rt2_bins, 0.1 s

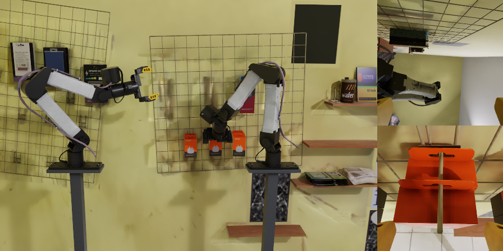R 259 -197 236, 76 0 -65, 2 -100 3, 81. L 162 96 525, 41 -90 17, 6 22 97, 93. Camera -1370 -4 667, 98 -4 -21, -3 -100 1

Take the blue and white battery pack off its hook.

0 125 129 130 129 127 128 33 129 134 131 129 124 132 0
